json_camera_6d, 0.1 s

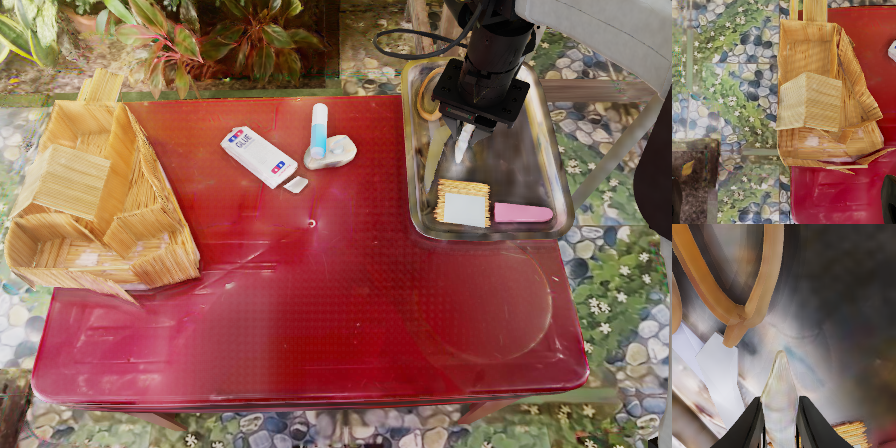R 177 -123 642, 4 44 90, 89 39 -23, 18. L -364 -88 324, -3 -2 100, 100 -3 2, 98. Camera 568, 0 -45 -89
{"right": {"position": [0.177, -0.123, 0.642], "rotation": [0.456, -0.807, 0.375, 0.889, 0.395, -0.230], "gripper": 0.018}, "left": {"position": [-0.364, -0.088, 0.324], "rotation": [-0.025, -0.999, -0.023, 0.999, -0.026, 0.025], "gripper": 0.098}}

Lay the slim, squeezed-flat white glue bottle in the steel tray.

{"right": {"position": [0.176, -0.114, 0.659], "rotation": [0.480, -0.795, 0.372, 0.877, 0.417, -0.241], "gripper": 0.016}, "left": {"position": [-0.364, -0.088, 0.324], "rotation": [-0.025, -0.999, -0.023, 0.999, -0.026, 0.024], "gripper": 0.098}}
